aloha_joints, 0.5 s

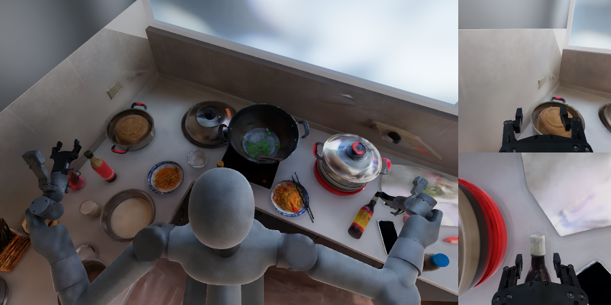R joints -74 73 71 -71 105 61 -6, 300 -709 89, 44 -10 -89, -60 -77 -21, 48. L joints 63 45 -85 -108 -80 22 -18, 320 627 366, 98 18 -2, 19 -98 7, 59. Camera -130 -17 1145, 51 3 -86, 7 -100 1
[1.104, 0.786, -1.477, -1.886, -1.395, 0.378, -0.317, 0.84, -1.299, 1.278, 1.243, -1.236, 1.825, 1.062, -0.096, 0.68]

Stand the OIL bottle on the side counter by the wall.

[1.197, 0.967, -1.428, -1.468, -1.269, 0.279, -0.902, 0.85, -1.299, 1.278, 1.243, -1.236, 1.825, 1.062, -0.096, 0.68]
